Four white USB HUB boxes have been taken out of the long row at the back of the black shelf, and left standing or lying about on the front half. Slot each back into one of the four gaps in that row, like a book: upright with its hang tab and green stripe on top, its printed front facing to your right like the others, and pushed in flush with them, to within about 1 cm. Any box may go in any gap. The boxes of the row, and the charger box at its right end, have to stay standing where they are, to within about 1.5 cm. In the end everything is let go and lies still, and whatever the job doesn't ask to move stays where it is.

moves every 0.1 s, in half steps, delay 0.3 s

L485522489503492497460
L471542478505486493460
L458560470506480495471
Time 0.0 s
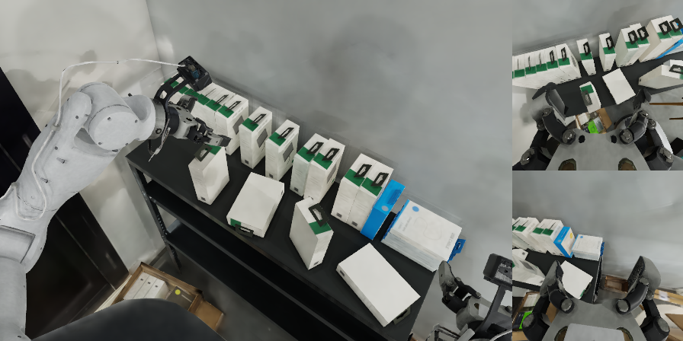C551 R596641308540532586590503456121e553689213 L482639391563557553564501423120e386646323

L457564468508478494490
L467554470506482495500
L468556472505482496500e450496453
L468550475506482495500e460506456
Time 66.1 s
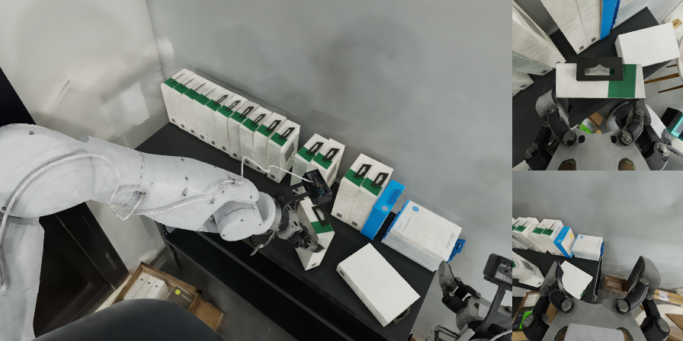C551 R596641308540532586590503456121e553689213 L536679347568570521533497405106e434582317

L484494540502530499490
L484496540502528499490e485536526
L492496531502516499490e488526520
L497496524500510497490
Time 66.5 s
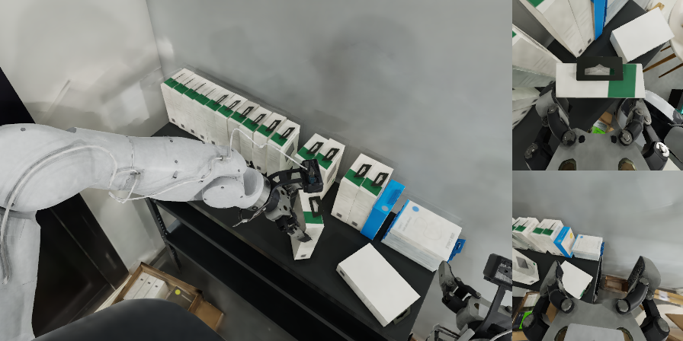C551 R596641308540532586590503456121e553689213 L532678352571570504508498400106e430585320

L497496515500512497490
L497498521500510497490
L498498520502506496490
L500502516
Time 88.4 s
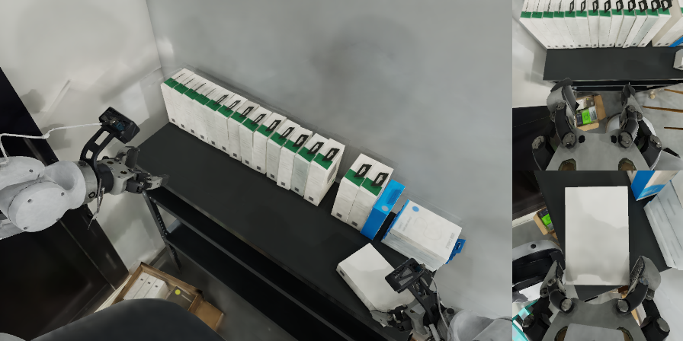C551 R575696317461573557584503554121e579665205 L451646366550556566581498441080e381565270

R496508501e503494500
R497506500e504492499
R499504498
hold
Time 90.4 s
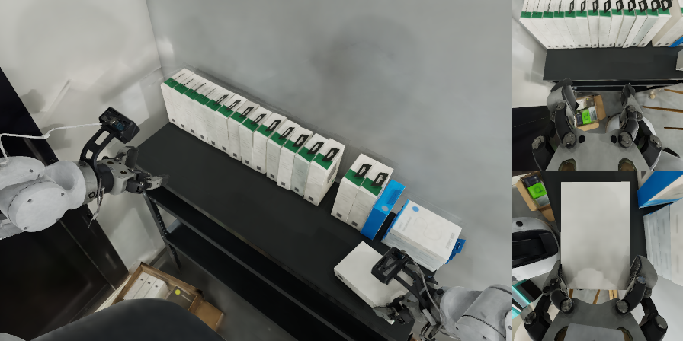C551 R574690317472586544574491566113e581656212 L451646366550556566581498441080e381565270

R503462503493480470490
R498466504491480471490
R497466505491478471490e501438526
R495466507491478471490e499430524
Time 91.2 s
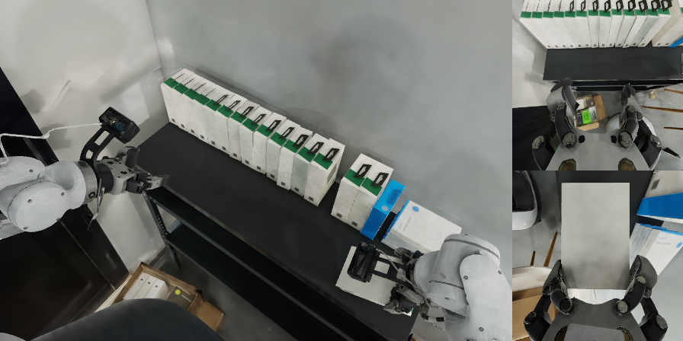C551 R573681317501597526545476586113e582635223 L451646366550556566581498441080e381565270

R508462501490480467490
R510462502491480465490e450364516
R513460500490480464490
R510460502490480464490
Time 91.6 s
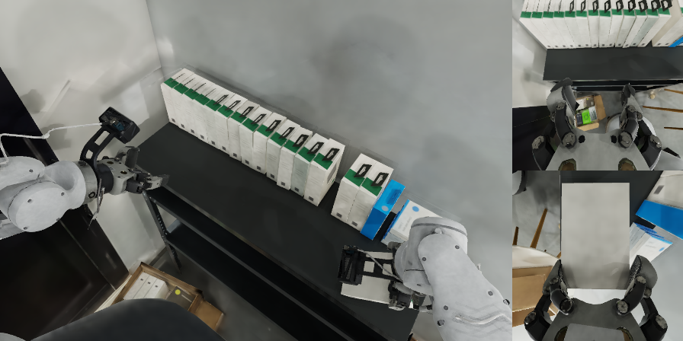C551 R572677317517597520527476593113e578619227 L451646366550556566581498441080e381565270

R507464502490480467490
R504464505490480467490
R504464505490480467490
R499482508490480467490
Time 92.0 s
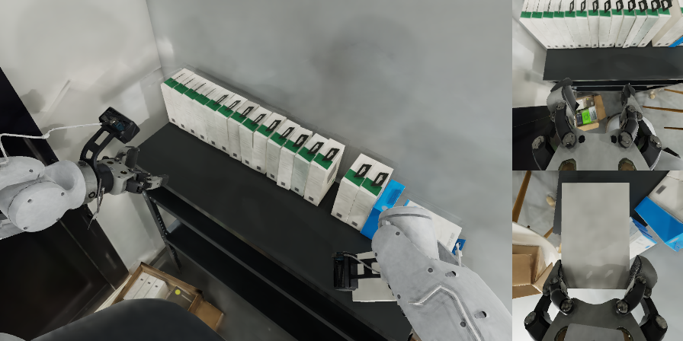C551 R572672317535592517508479597113e567597231 L451646366550556566581498441080e381565270

R496500511490482467490e441480529
R492518509488482471490e446490533
R495518507491482474490
R500516506493488480490
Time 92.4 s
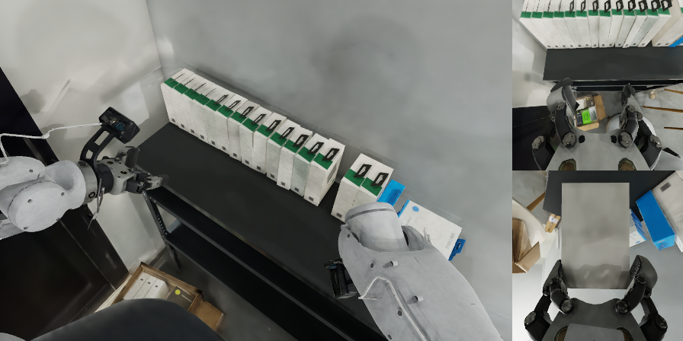C551 R573668318551584517492485599113e556587234 L451646366550556566581498441080e381565270

R497516503495490485490e460494518
R497514503495492488490e455490518
R503508500495492485490
R502508506495492485490
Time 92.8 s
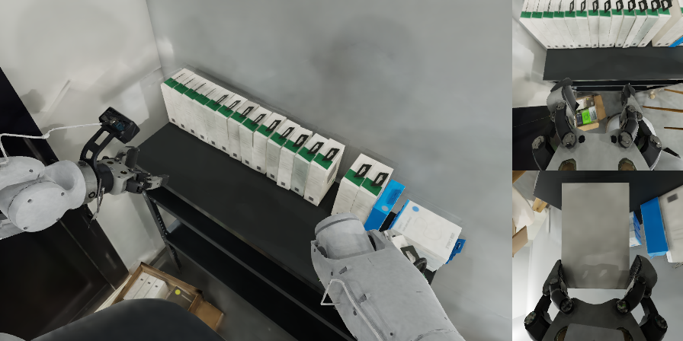C551 R572673319564575518479494598113e547587240 L451646366550556566581498441080e381565270

R498512504494492487490
R498508501496494493490e477500509
Re481494503
R503494500
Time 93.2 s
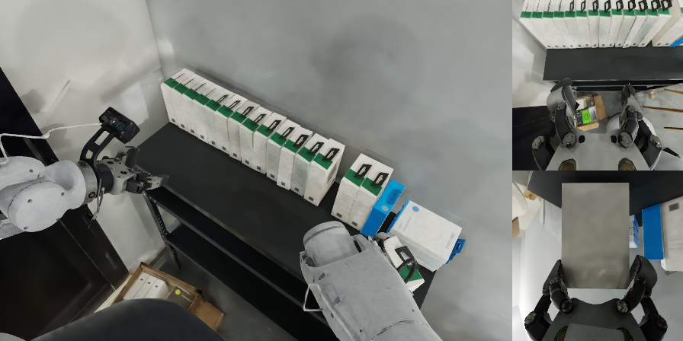C551 R572675320569570520473500596113e541586243 L451646366550556566581498441080e381565270

R501496502
hold
hold
hold
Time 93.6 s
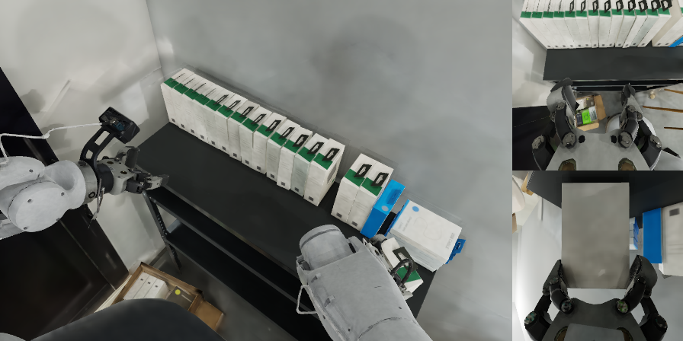C551 R572676320570568520471502596113e538586244 L451646366550556566581498441080e381565270

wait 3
R498504501
R498512501
R500512500
R502514499
R502516499
R502514499e488504508
R499516498e488504508
R500500500500500500490
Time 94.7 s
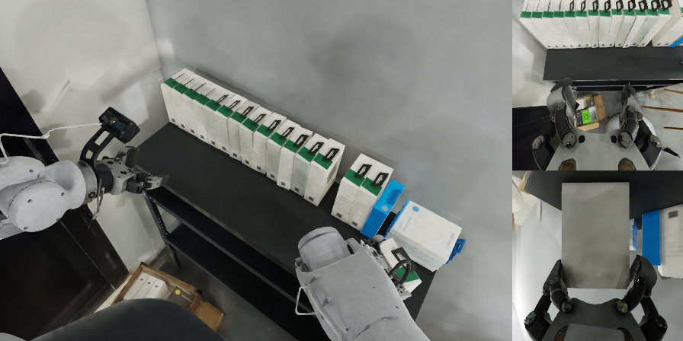C551 R572678320570568521471501596113e538587245 L451646366550556566581498441080e381565270

R500500500
hold
hold
hold
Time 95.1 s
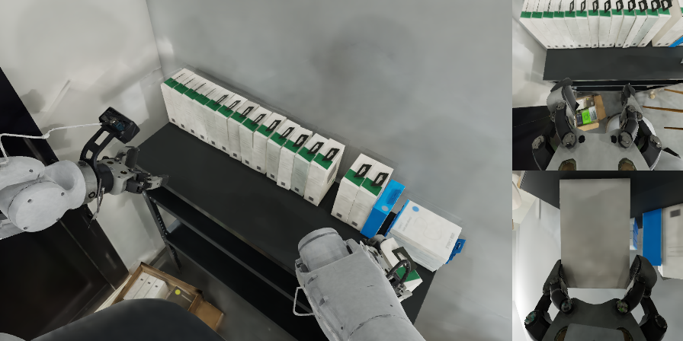C551 R573678320571567521470501596112e537587246 L451646366550556566581498441080e381565270

R499502498500500500514
R499502498500500500509
R477478491500500500507
R455456484
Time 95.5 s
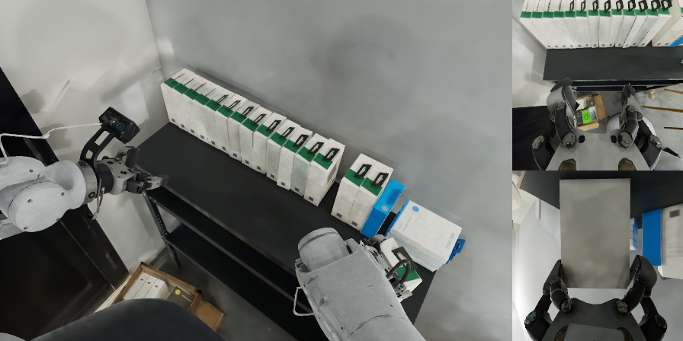C551 R573678320571567521470501595113e536587245 L451646366550556566581498441080e381565270

R450442485505504506500
R457444484509510513500
R477454488511516522500
R491466492515518527500
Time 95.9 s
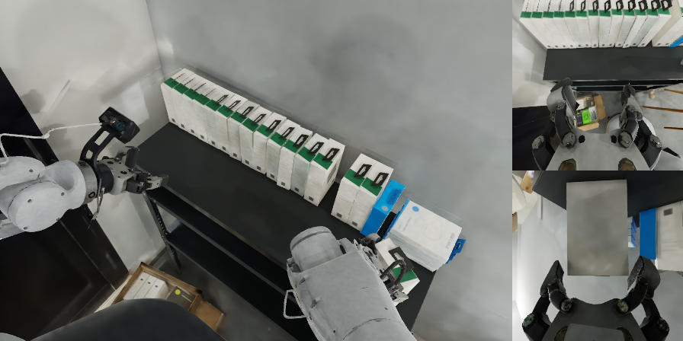C551 R569674319571567521471501596119e534584244 L451646366550556566581498441080e381565270

R499472493517520530500
R499472493517520530500
R502476493516520531500
R503476495516520531500
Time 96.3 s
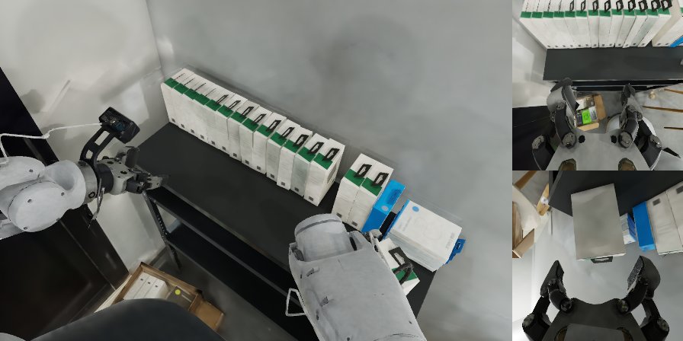C551 R563665316561577519483489598119e535577236 L451646366550556566581498441080e381565270

R506476495517520530500
R509478495517520530500
R509480492516520531500
R509480492515522530500e522492468
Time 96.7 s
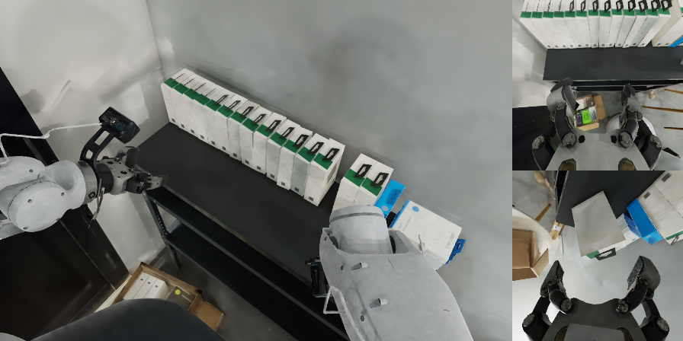C551 R562660315546587521501476597119e541574230 L451646366550556566581498441080e381565270

R509480492515522530500e522494468
R512480492516520528500
R513484491517520530500
R511488488516522531500
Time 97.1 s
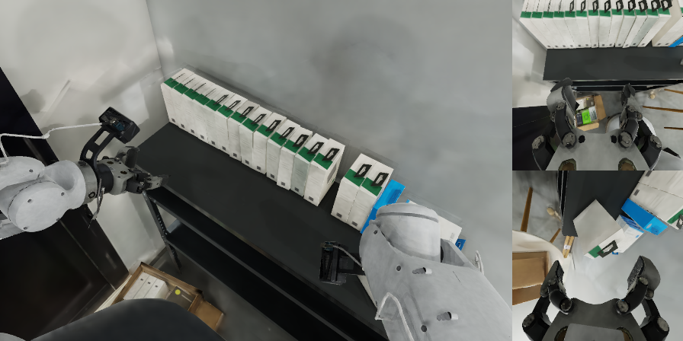C551 R563657314531592524519469593119e546573224 L451646366550556566581498441080e381565270

R511490485516522531500
R513490484515520530500
R513494484515520530500
R514498486516520531500
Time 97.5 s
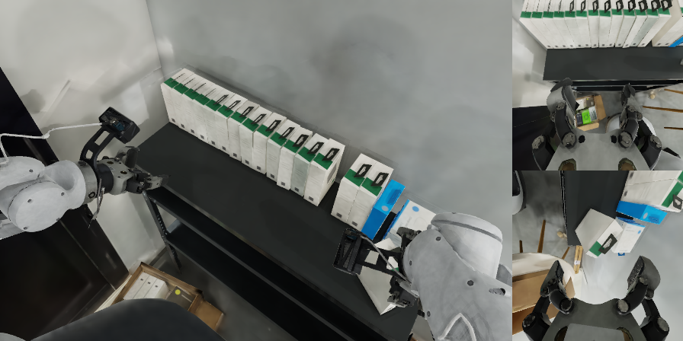C551 R565653313513593533542465584119e553573216 L451646366550556566581498441080e381565270

R513502484514520532500e549524453
R514504483514520532500e549528453
R510508487514520532500
R508512485515520530500
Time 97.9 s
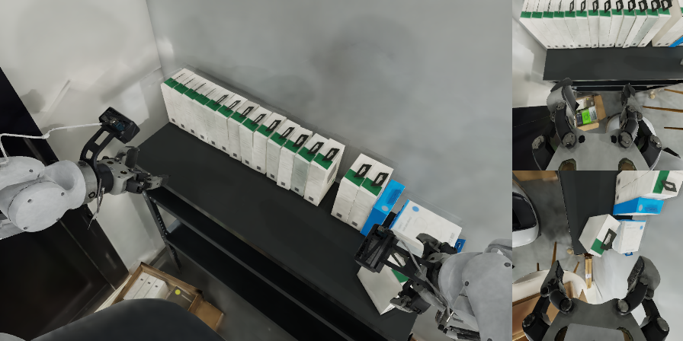C551 R568651311500591541558466574119e559574209 L451646366550556566581498441080e381565270

R510514484515520530500
R510514484514520532500
R511516485514520532500e541542455
R511518485514520532500e539546454
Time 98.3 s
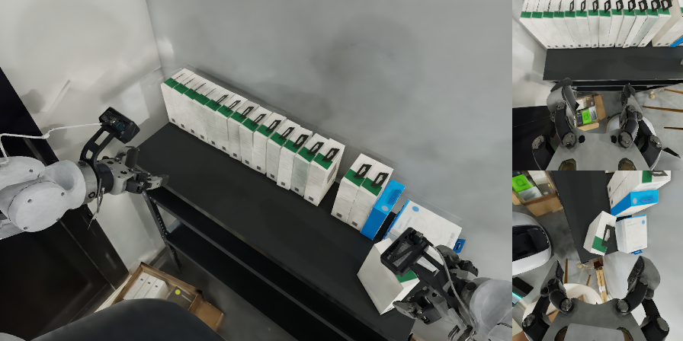C551 R571651308487584553576474559119e568580199 L451646366550556566581498441080e381565270

R507520486513520531500
R507516489512516527500
R505516490508512519500
R504516492506510516500
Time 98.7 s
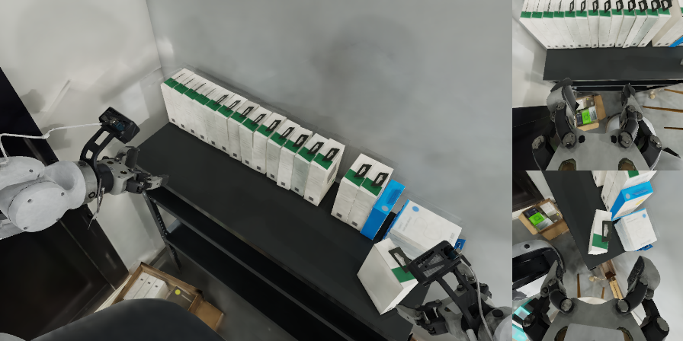C551 R574653306478573565588487545119e575587191 L451646366550556566581498441080e381565270

R501514492506510516500
R504514492507510518500
R504514492507510518500e516534476
R503512495503506510500e513524484
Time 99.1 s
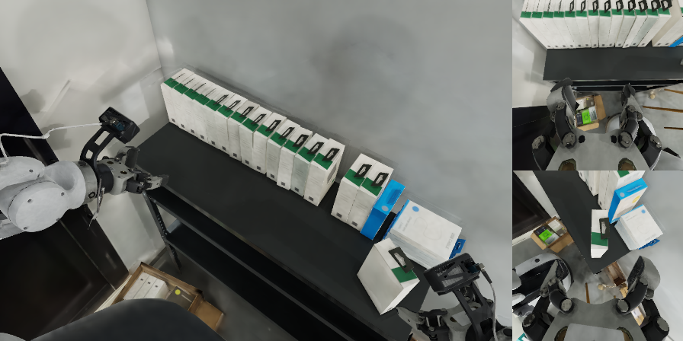C551 R576655304475565571593496537119e578592185 L451646366550556566581498441080e381565270

R497506497
hold
hold
hold
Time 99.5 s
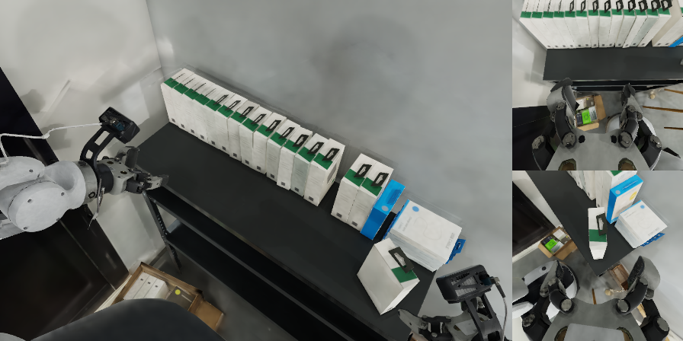C551 R577657303473560575595503531119e580597182 L451646366550556566581498441080e381565270

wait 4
R497522521500498500460
R495538541500494500460
R497538534500494500472
R496532527500496500491
R495530525
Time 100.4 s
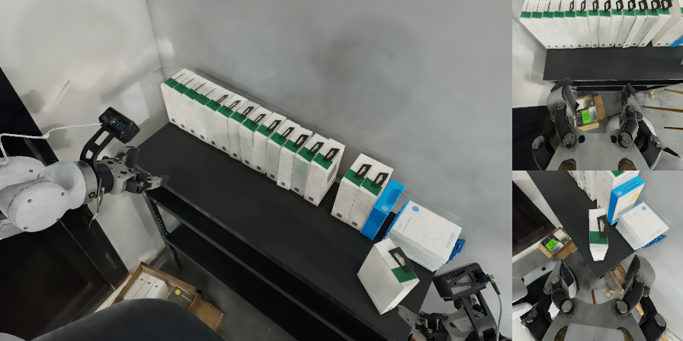C551 R577659306472560575594503533099e581597185 L451646366550556566581498441080e381565270

R492528525
R494524518497498500500
R496512511
R498508510e505512509
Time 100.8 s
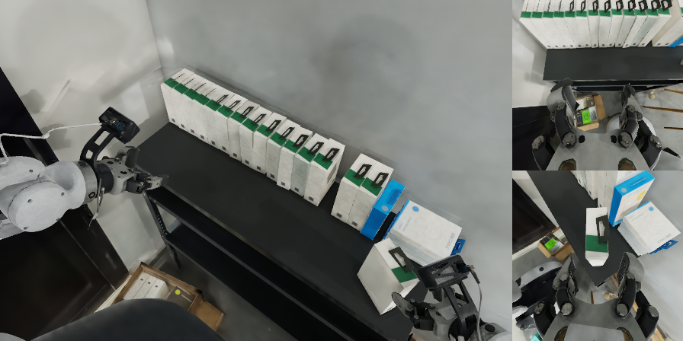C551 R575666311470560574594503535081e582599193 L451647366550556566581498441080e381565270

R498508513e506512508
R499512511
R499512511
R498512510
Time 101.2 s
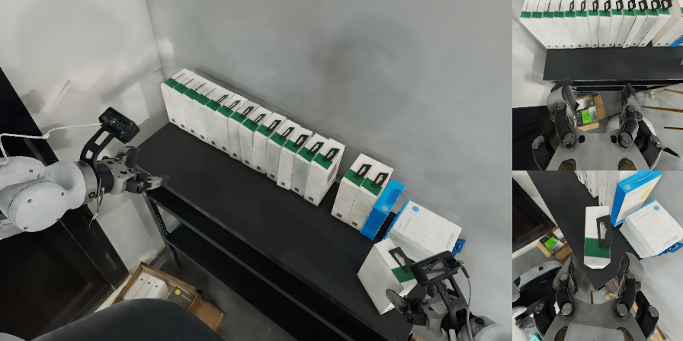C551 R574668313469561573593503536081e582600196 L451647366550556566581498441080e381565270

R498510510
R500506506
R501500504
hold
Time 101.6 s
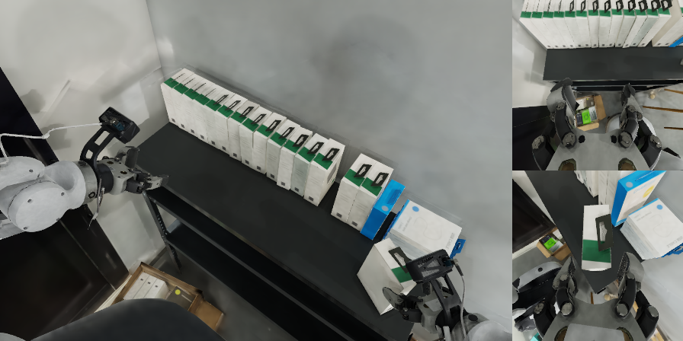C551 R574671315469561573593503536081e583601199 L451647366550556566581498441080e381565270

hold
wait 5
R500500500501500502460
R500500500501500502460
R500500500500500500460
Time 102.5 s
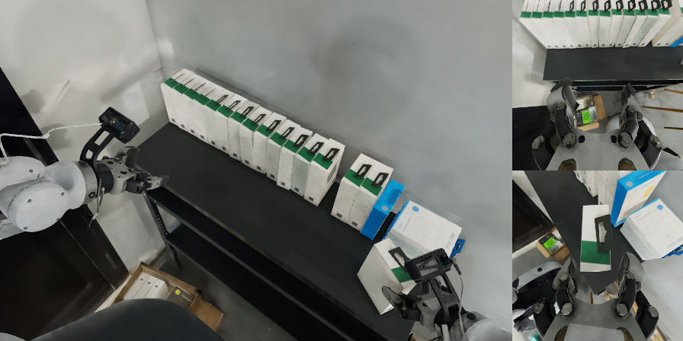C551 R574671316470561573593503536081e583602200 L451647366550556566581498441080e381565270

R500500500500500500474
R500500500500500500485
R500500500500500500489
R500500500502500499490
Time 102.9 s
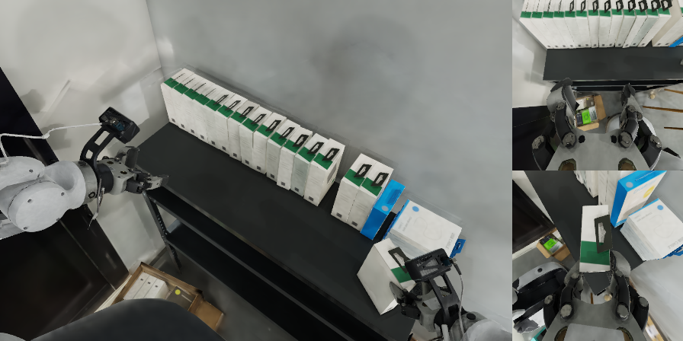C551 R574671316469560574593503536038e583602200 L451647366550556566581498441080e381565270

R500500500500500500490
R500500500500500500490
R483488517500506500490
R466476534500512500490
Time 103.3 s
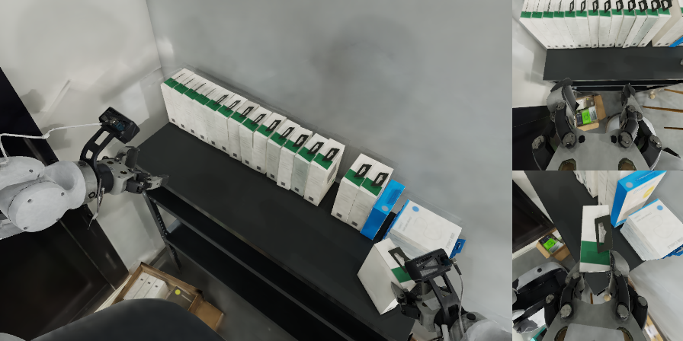C551 R574671316469560574593503536035e583602200 L451647366550556566581498441080e381565270

R445478547500518500490
R442486552502524499490
R449496538500518500490e493498532
R447500540500520500490e493506538
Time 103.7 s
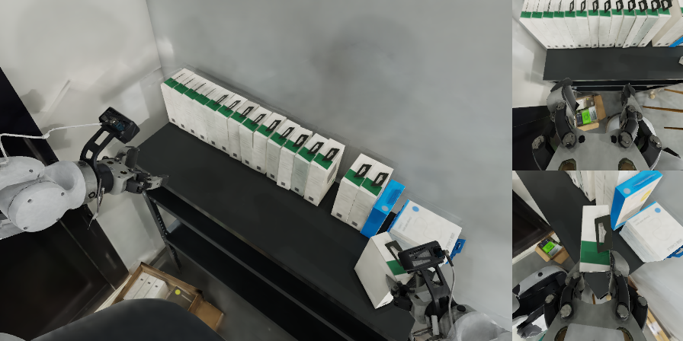C551 R571669321475561576596503528035e582600202 L451647366550556566581498441080e381565270

R448504547501528502490
R450502534501516502490
R453502535500518500490
R457502545500530500490
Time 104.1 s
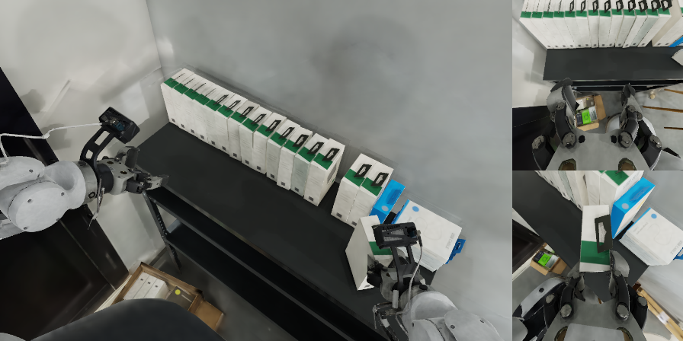C551 R563668330491560579600502510035e579599210 L451647366550556566581498441080e381565270

R453500535501516502490
R456500535501516502490
R461500544500530500490
R453498537502518499490e476522555
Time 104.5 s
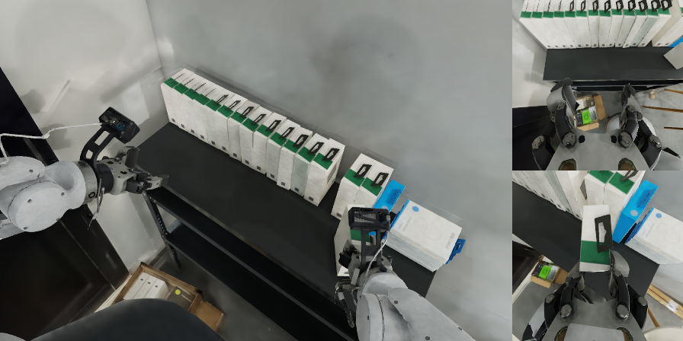C551 R554669338503561580600503493035e575599221 L451647366550556566581498441080e381565270

R456500535502514499490e476524549
R470502536500520500490
R457500539501516502490
R471498527503512500490
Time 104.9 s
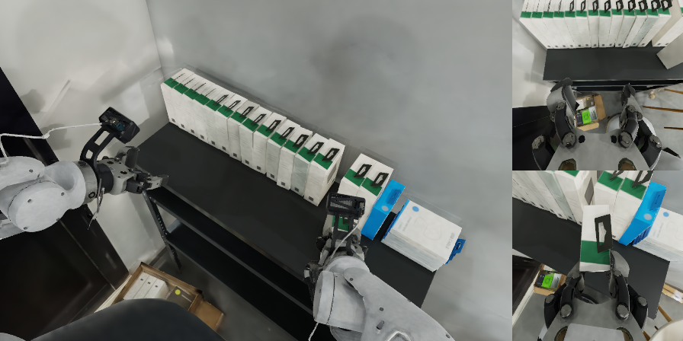C551 R547669345516561578597502478035e570602232 L451647366550556566581498441080e381565270

R477498522503510500490
R481500518500508500490e464488528
R481498518500506500490e460480524
R491492518502506496490
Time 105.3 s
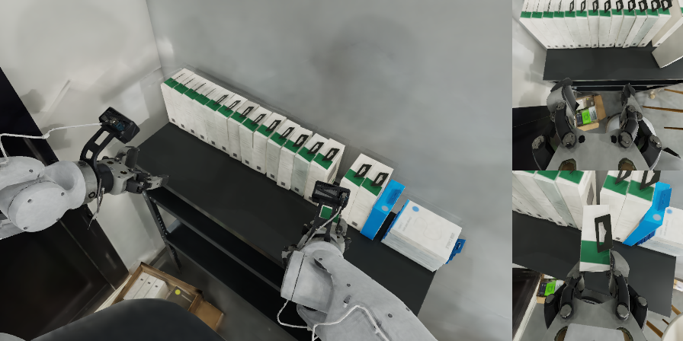C551 R542670351525560576594503467035e564606240 L451647366550556566581498441080e381565270

R495492515503506497490
R490498513
R489500512500504500490e465480514
R489498512500506500490e458474515
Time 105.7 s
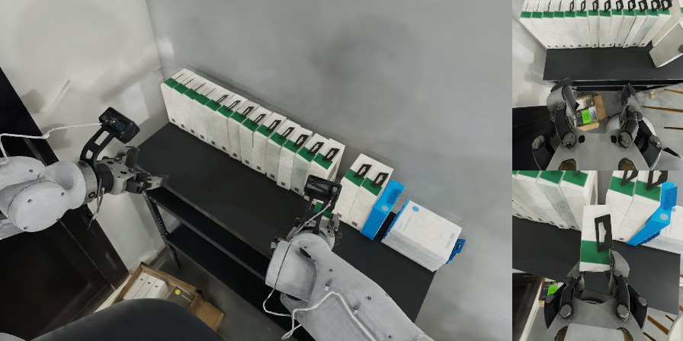C551 R539670354528561574593503463035e559604244 L451647366550556566581498441080e381565270

R498490510
R502492506
R504496502
R503496503
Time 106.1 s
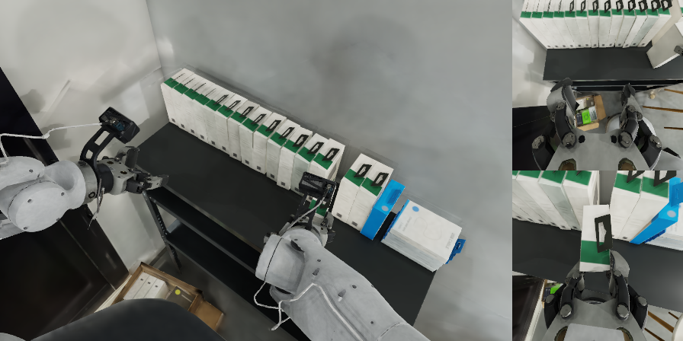C551 R536670356530561573591504459035e553602247 L451647366550556566581498441080e381565270

R503496503
R501496502
hold
hold
hold
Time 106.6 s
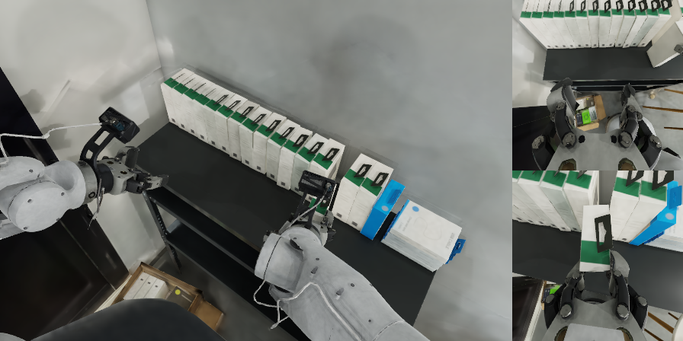C551 R536670356531561573591503459035e552602248 L451647366550556566581498441080e381565270

hold
R500496513493504504490
R499492524485510507490
R509486532487508506490
R519488531491504505490e459486514
R527494516e479486503
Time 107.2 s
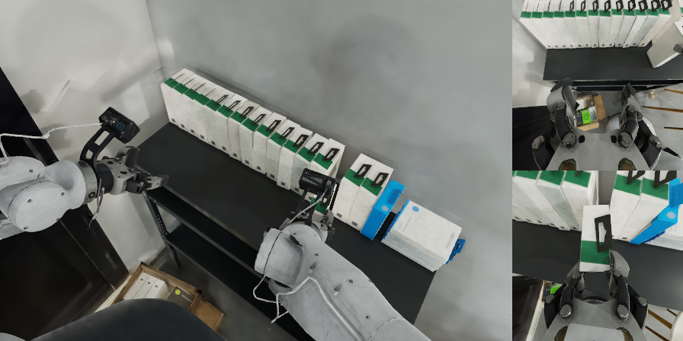C551 R536670358531564570590503457035e550601248 L451647366550556566581498441080e381565270

R525492502
R517500501
R509502508500504500490
R503502516500510500490
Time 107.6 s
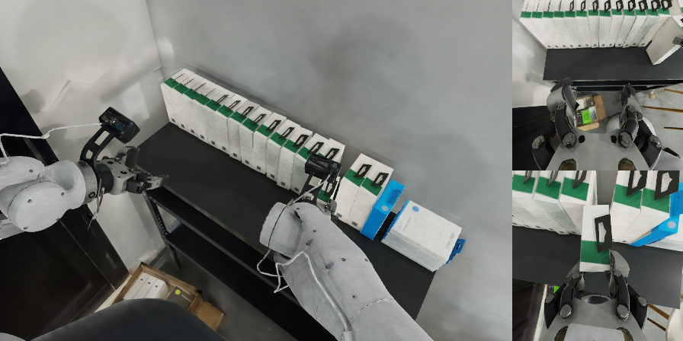C551 R539668362531569566589503455035e544600251 L451647366550556566581498441080e381565270

R498504520500512500490
R499506524500512500490e461518522
R504506526502512499490e461520522
R511506528505510496490
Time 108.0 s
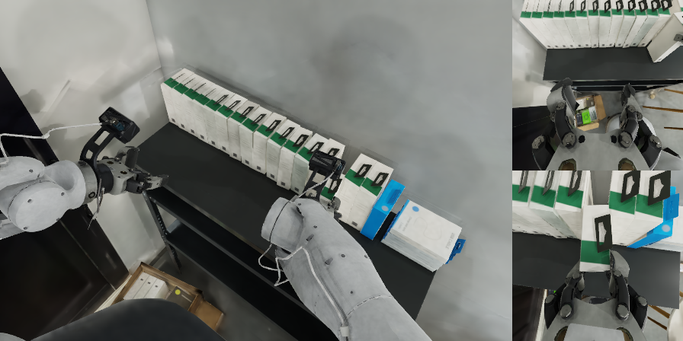C551 R541668364534568565587503451035e542601252 L451647366550556566581498441080e381565270

R516510528508510494490
R516512525506508495490
R513512521505504496490
R514508517
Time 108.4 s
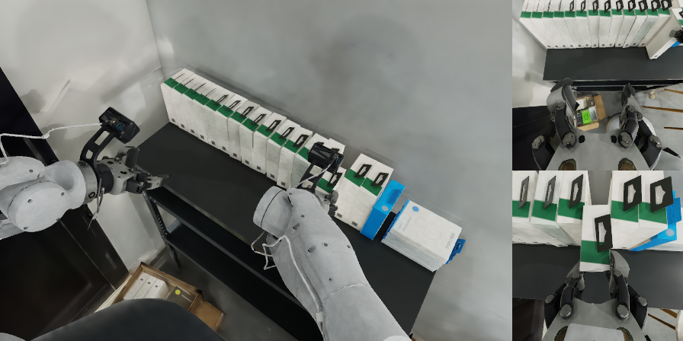C551 R542668370540566564583503445035e536605256 L451647366550556566581498441080e381565270

R513506512503502497490
R509506508
R508506509503502497490
R509508511
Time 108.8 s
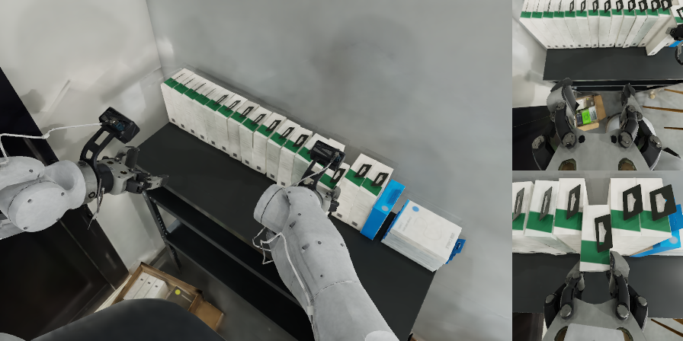C551 R545670374543563564582503442035e533610259 L451647366550556566581498441080e381565270

R509508511503500497490
R506506508
R504504505
hold
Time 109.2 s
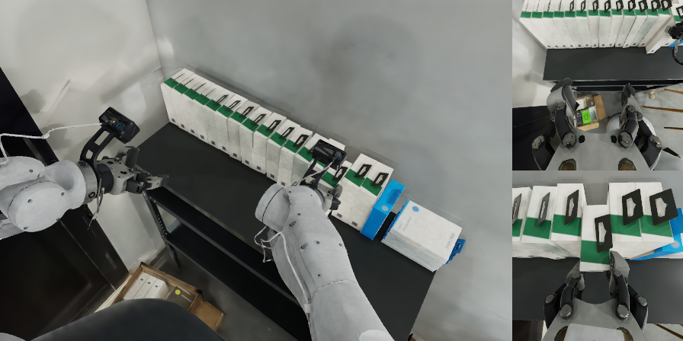C551 R546671376545561565581503441035e532613260 L451647366550556566581498441080e381565270

hold
hold
hold
R502500499500500500517
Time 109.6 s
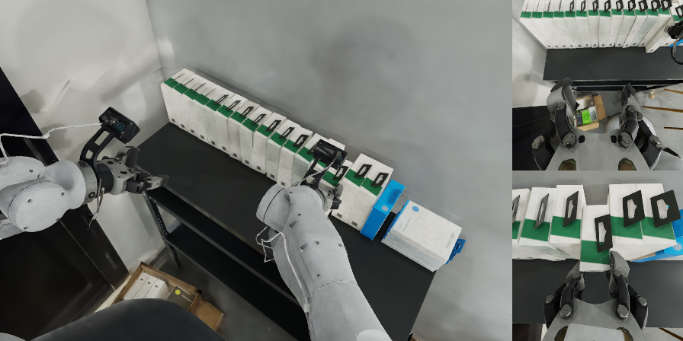C551 R547671377545560566581503442035e532614260 L451647366550556566581498441080e381565270

R500500497500500500517
R485508479500500500512
R470514462
R462530461498494501500
R467536470498490501500
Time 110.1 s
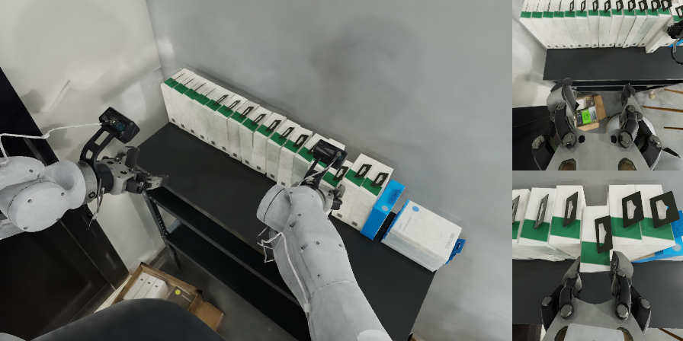C551 R547671376546560566581503441049e533614260 L451647366550556566581498441080e381565270

R464552486497484503500
R457562502498480501500
R473544502498488501500
R485538507498486501500
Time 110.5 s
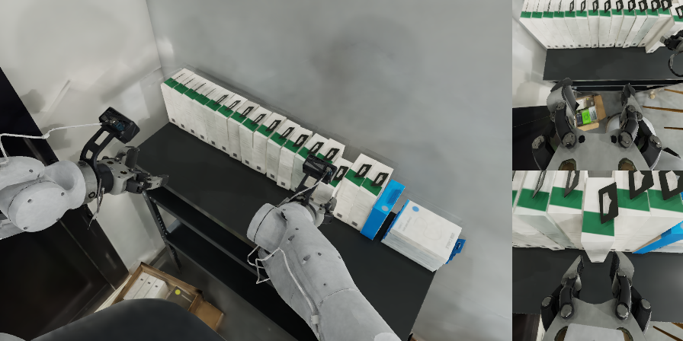C551 R541676370542559568584503446050e537612258 L451647366550556566581498441080e381565270

R491534518500480500500
R511528522499488498500
R525512529
R527500532e495538507
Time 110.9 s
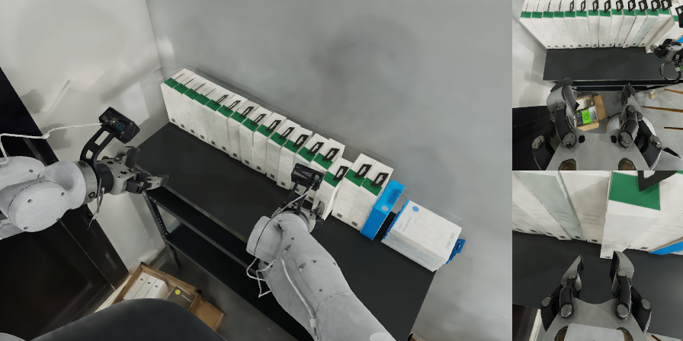C551 R535684372533560573590504457050e537615259 L451647366550556566581498441080e381565270

R526502530e495540507
R521506524
R518504521
R510502512
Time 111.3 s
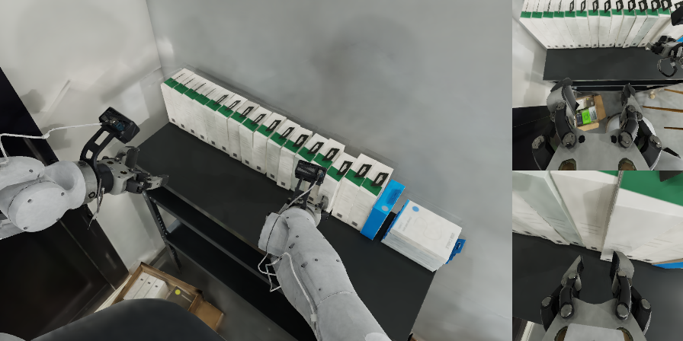C551 R538686377531559574592502460050e536620260 L451647366550556566581498441080e381565270

R505502503
R484482475
R467462446
R472428442e561426467
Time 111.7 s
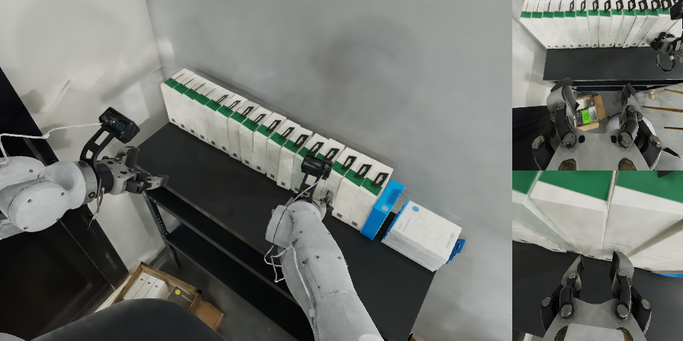C551 R542687382531560574591503459050e535624261 L451647366550556566581498441080e381565270

R486410449e557430462
R495438473
R495476491
R496502495
